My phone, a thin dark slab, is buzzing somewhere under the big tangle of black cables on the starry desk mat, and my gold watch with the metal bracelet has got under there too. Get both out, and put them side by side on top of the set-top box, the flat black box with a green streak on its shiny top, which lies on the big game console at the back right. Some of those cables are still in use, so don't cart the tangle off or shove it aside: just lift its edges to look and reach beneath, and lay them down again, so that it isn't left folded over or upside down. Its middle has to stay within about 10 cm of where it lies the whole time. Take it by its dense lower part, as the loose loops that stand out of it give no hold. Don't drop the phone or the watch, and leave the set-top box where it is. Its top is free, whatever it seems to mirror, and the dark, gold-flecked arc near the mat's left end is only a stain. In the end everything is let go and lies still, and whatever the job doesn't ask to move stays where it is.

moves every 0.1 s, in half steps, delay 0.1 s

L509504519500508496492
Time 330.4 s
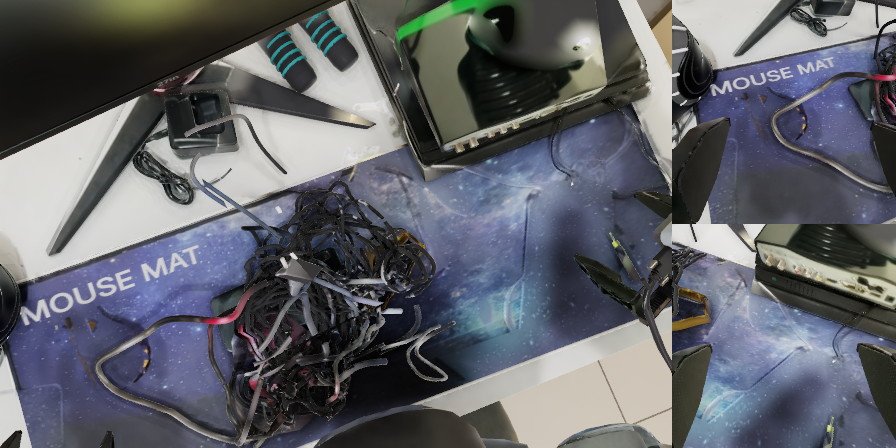C581 R561669279443560557572503569082e585664220 L434671228504556582600493499080e455670174

L518510538499516493492
L535520570499528487495
L547530593497538481500
L558534608497546477500e451496566
L561540614494550473500e453492573
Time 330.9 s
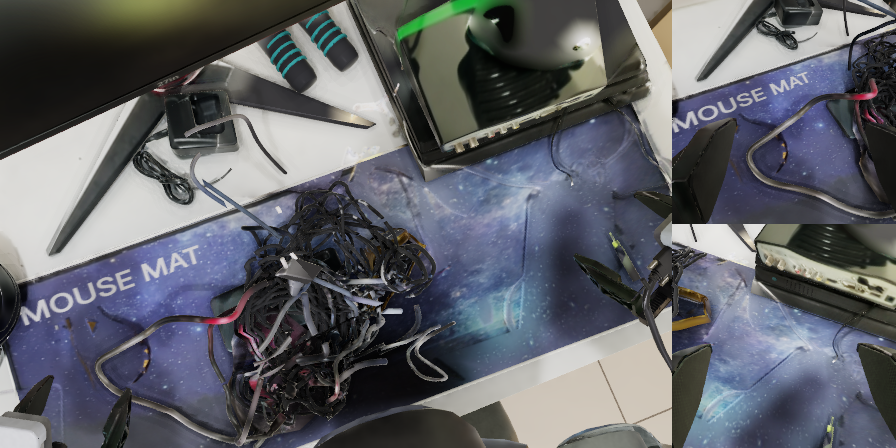C581 R561669279443560557572503569082e585664220 L441675247530554578595483475074e449671185

L570542616495552472500
L569542617496552474500
L574548605488546473500
L577550595482540472500
L577552578462522468500
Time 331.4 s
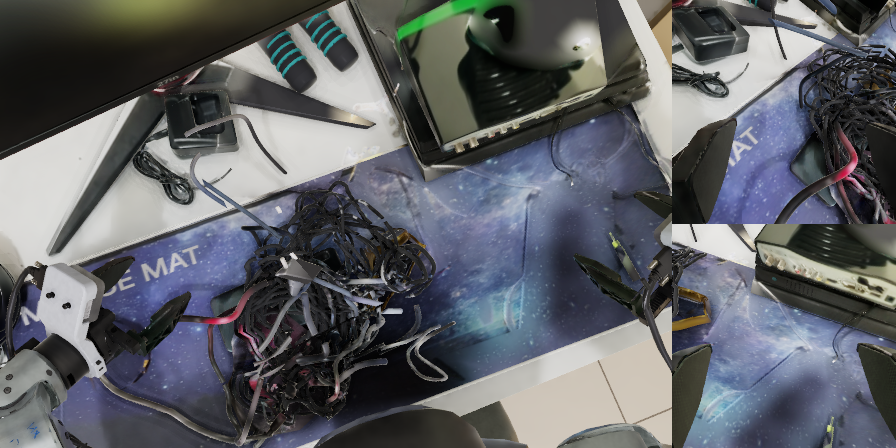C581 R561669279443560557572503569082e585664220 L456682270563547561577465447074e444670204

L577552564447506466500
L578554552436498467500
L578552547436496467500
L569546541442496473500
L563540536448494475500
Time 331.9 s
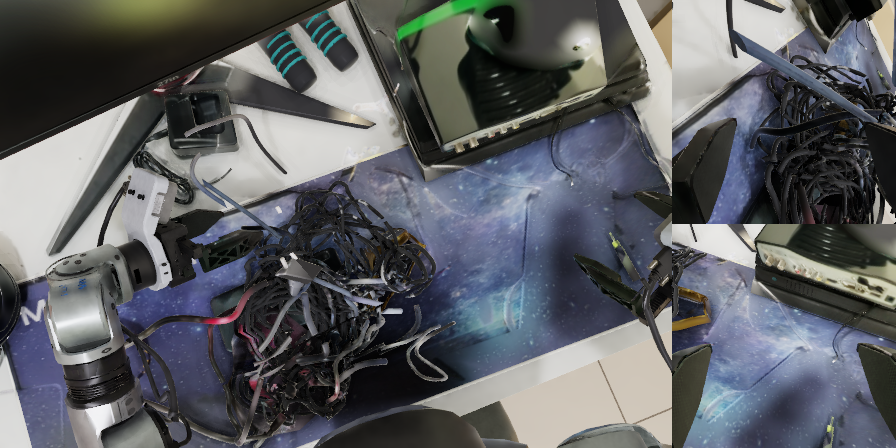C581 R561669279443560557572503569082e585664220 L474692283578548539561427468074e449667226

L551538529465496485500
L543536526478498490500
L532528523492500499500
L524518519
L513504515
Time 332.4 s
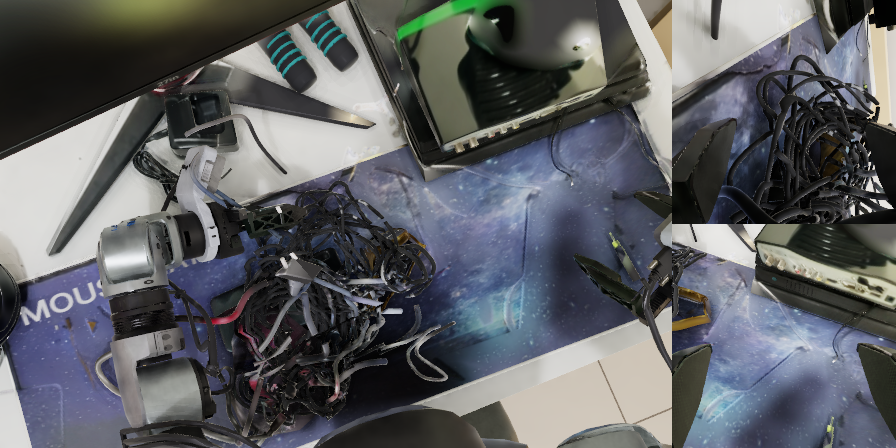C581 R561669279443560557572503569082e585664220 L484701287582549531554417485074e457665236

L507492514507502503500
L504488511505502502500
L504488511506502501500
L504486511506502501500
L504486511506502501500
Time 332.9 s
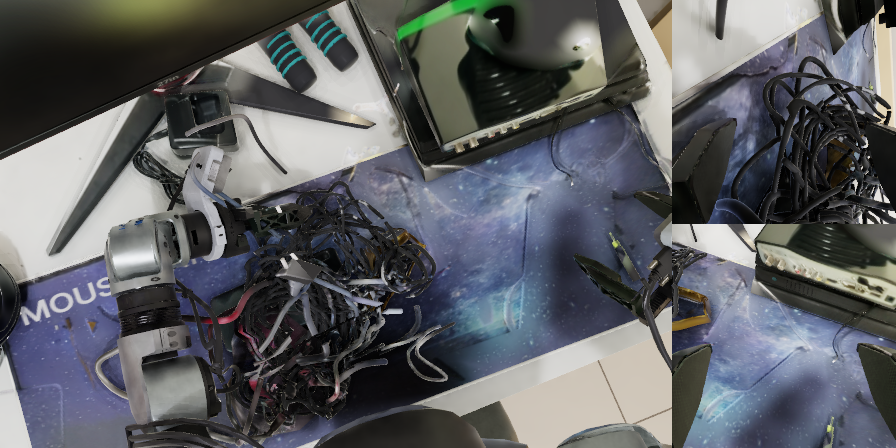C581 R561669279443560557572503569082e585664220 L484701287582549531555418484074e458665237

L503488508
L502490505
L500494504
L501496503
hold
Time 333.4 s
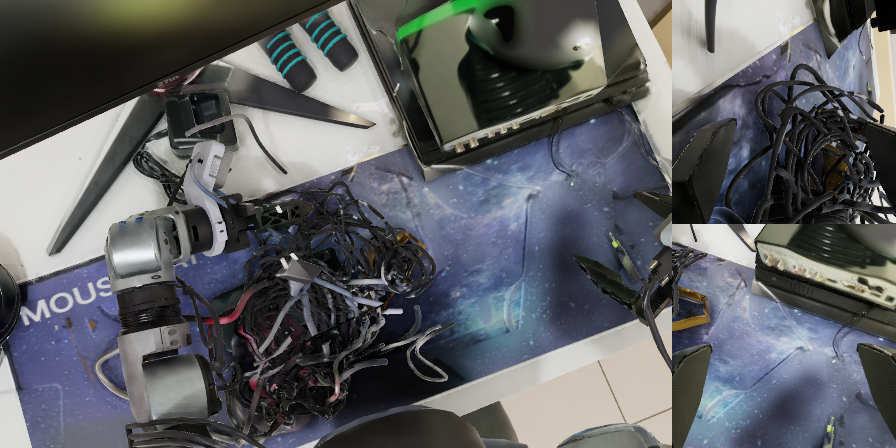C581 R561669279443560557572503569082e585664220 L484700288582548532555418482074e458664237

hold
hold
hold
L500504500
L500508500
L498510499
